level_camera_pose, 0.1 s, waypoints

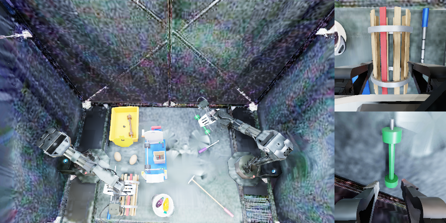R 235 1140 500, -15 95 29, -87 2 -50, 33. L -229 1086 72, 2 99 -16, -100 2 3, 61. Camera 1236, -1 89 45, 100 1 0
R559785375485595529413502450033 L443772268502599484400502503061

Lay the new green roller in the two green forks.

R558788376485594530412501452034 L443772268502599484400503503062
